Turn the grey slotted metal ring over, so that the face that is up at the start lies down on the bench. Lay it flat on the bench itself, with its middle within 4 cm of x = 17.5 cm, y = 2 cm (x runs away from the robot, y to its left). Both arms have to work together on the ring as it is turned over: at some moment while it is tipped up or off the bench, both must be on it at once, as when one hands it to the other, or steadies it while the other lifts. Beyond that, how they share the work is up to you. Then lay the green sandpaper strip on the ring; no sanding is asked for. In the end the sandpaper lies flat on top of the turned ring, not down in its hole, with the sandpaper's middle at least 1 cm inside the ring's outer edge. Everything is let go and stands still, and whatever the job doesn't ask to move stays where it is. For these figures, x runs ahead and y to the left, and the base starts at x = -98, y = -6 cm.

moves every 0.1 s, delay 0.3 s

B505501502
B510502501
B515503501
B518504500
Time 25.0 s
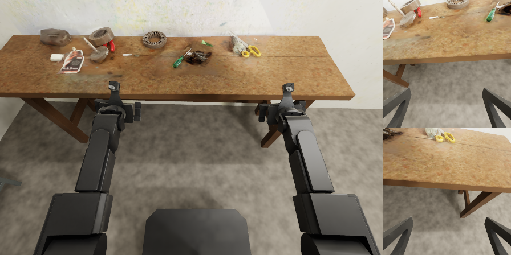C561 R578633347512555582599485496099e580608231 L434631349490554584599515502099e429608232

B520504500
B520504500
B520504500
B520504500
B520505500
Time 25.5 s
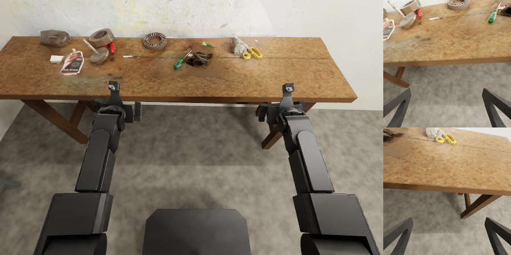C560 R576632357512555582599485496099e578606240 L432629358489554584599515503099e428606240

B520505500
B520505500
B520504500
B520504501
B520504500
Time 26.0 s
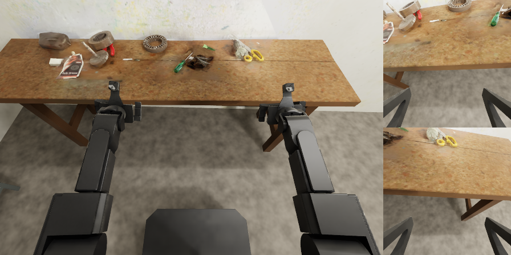C561 R578636347512555582599485496099e580610230 L434633349490554584599515502099e429610231

B520504500
B520505500
B520505500
B520505500
B520504500
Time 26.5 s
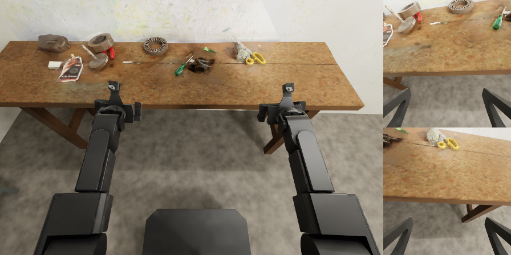C561 R579630352511555583599485497099e582604234 L435628352489554584599515503099e432605234

B520504500
B520504500
B520504500
B520505500
B520505500
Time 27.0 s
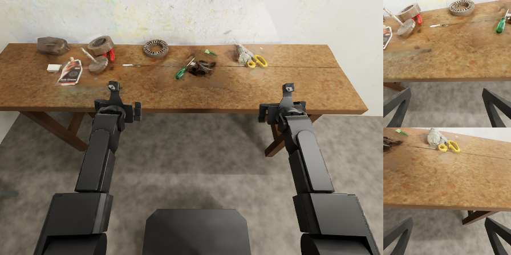C560 R577631351511555582599485496099e579605234 L433628352489554584599515503099e429605234

B520505500
B521504500
B521504500
B521504500
B520504500
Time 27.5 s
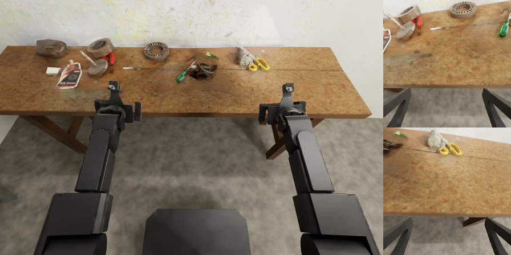C560 R580632349511555582599485497099e583606232 L436630349489554584599515503099e432606232

B520504500
B520504500
B520505500
B520505500
B520505500
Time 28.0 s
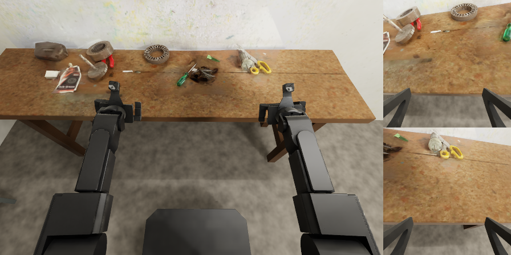C560 R578631350511555582599485496099e581605233 L434629351489554584599515503099e430606234

B520505500
B520504500
B520504500
B520504500
B520504500
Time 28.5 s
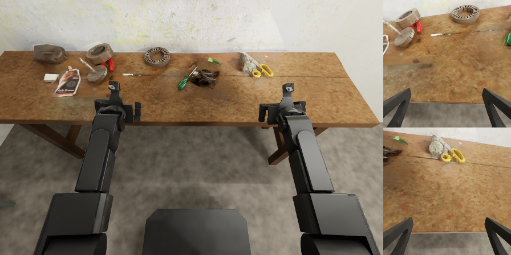C560 R579630352512555582599485496099e581605234 L435628353490554584599515502099e430605236

B520504500
B520504500
B520505500
B520505500
B520505500
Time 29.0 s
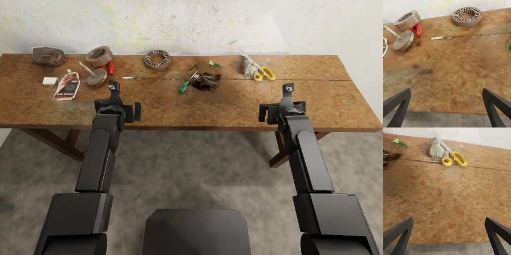C560 R581637353511555583599485497099e585611236 L437634353489554584599515503099e434611235

B520505500
B520504500
B520504500
B520504500
B520504500
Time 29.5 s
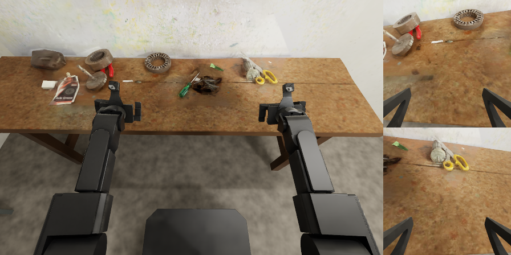C559 R577631357511555583599485497099e581605240 L433628356488554584599515504099e430605239

B520504500
B520504500
B520505500
B520505500
B520505500
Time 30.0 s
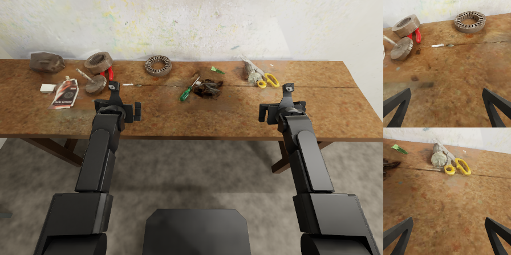C560 R578633350512555582599485496099e580607233 L434630352490554584599515502099e429607234

B520504500
B521504500
B521504500
B521504500
B520505500
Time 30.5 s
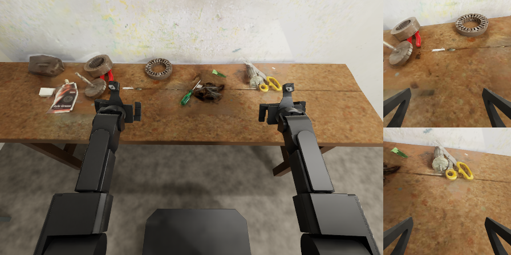C561 R580633348512555582599485496099e582608231 L436631350490554584599515502099e432608233

B520505500
B520505500
B520504500
B520504500
B520504500
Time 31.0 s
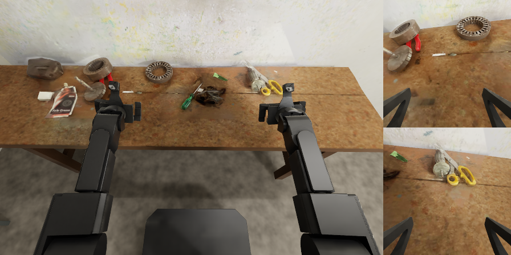C560 R577629352512555582599485496099e579604235 L433627353490554584599515502099e428604236

B520504500
B520505500
B520505501
B520505501
B520504500
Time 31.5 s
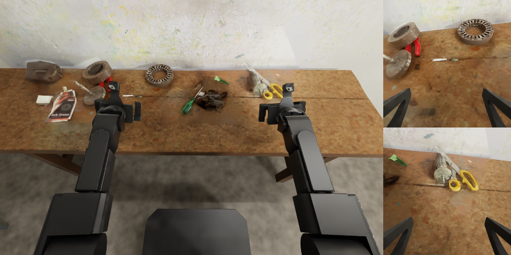C561 R583632350512555582599485495099e584606233 L439629352490554584599515502099e434606235

B520504500
B520504500
B520504500
B520504500
B520505500
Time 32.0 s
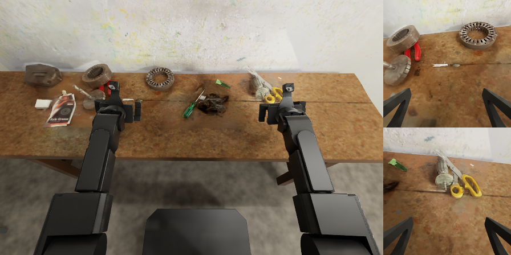C561 R580631352512555582599485496099e582606235 L436629354490554584599515502099e431606236

B520505500
B520505500
B520504500
B520504500
B520504500
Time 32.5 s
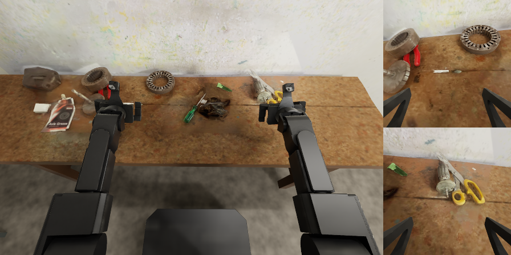C560 R576633352512555582599485496099e578607235 L432631354490554584599515502099e427607236

B520504500
B520505500
B520505500
B520505500
B520504500
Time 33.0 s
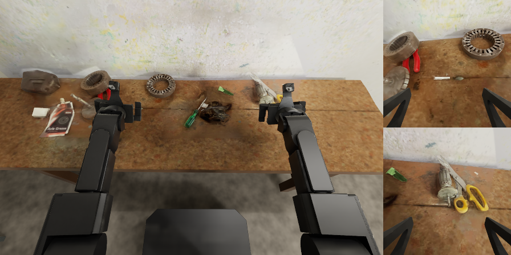C560 R579631352511555583599485497099e583606235 L435629352489554584599515503099e432606235

B520504500
B520504500
B520504500
B520504500
B521504500
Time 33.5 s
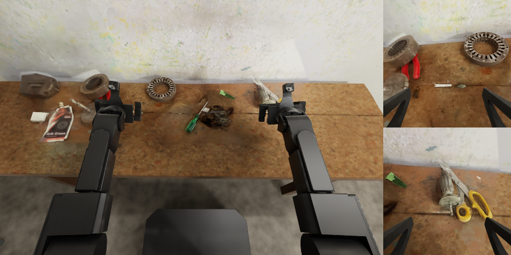C560 R580632350512555582599485496099e582606233 L436629352490554584599515502099e431606234

B520505500
B520505500
B520505500
B520504500
B520504500
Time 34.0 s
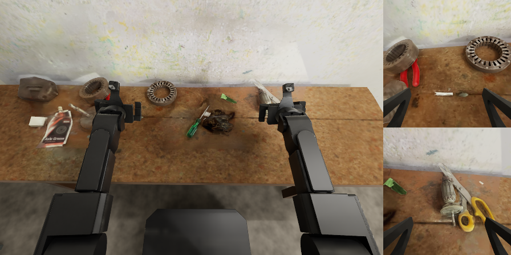C560 R579632353511555583599485497099e582606236 L435629353489554584599515503099e432606235

B520504500
B520504500
B520505500
B521505500
B521505500
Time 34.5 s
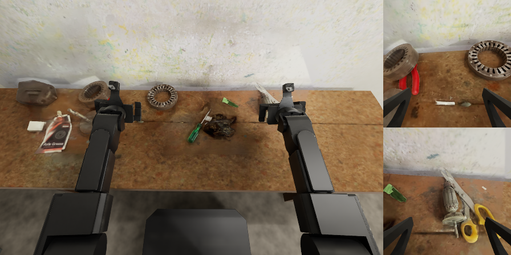C560 R577631354511555582599485497099e580605237 L433629355489554584599515503099e429605237

B521504500
B520504500
B520504500
B520504500
B520505500
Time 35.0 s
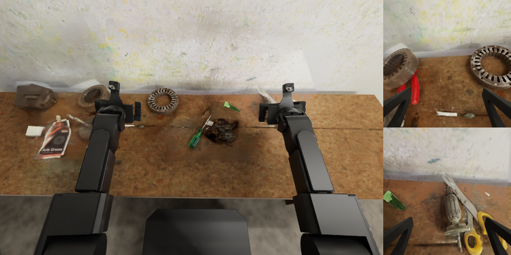C560 R577630355511555583599485497099e580605238 L433628355489554584599515503099e429605238

B520505500
B520505500
B520504500
B520504500
B520504500
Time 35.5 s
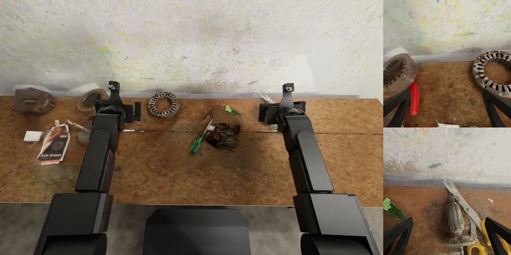C560 R579631353511555582599485497099e582605236 L435628353489554584599515503099e431605236

B520504500
B520504500
B520504500
B520505500
B520505500
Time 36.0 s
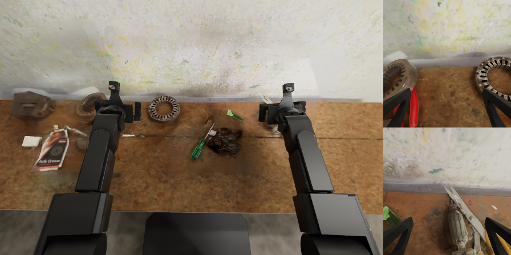C560 R584633353512555582599485496099e586607236 L440630354489554584599515503099e436607237

B520505500
B520504500
B520504500
B520504500
B520504500
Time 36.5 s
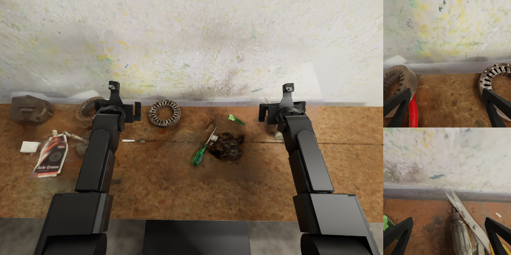C559 R580630352511555582599485497099e582604235 L436628353489554584599515503099e432604235

B520505500
B520505500
B520505500
B515504500
B511502500
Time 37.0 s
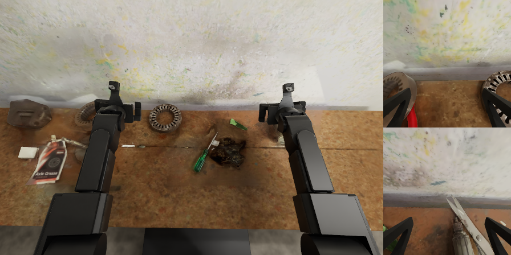C560 R575632349511555582599485496099e577606232 L431629350489554584599515503099e427606232

B506501500
hold
hold
hold
hold
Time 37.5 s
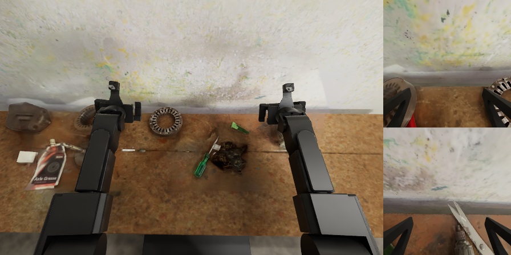C560 R580627354511555583599485497099e583602237 L436625354489554584599515503099e432602237

L505501499498501500500
L510503498496501500500
L523507497492503499465
L536510496489505498465
L532503500493505498477
L531500502494504499500
L532504499490504500500
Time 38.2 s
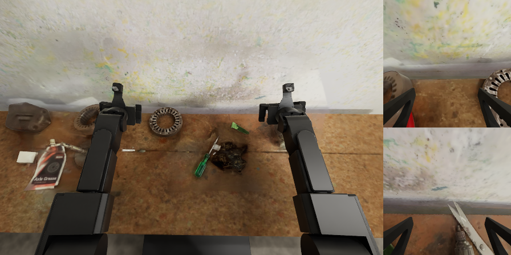C560 R579636351511555582599485496099e582610234 L441639349492565576599514498066e433611235

L538505499491505498500
L540505500491506498500
L537508497488505499500
L536508499489505499500
L538508499490505498500
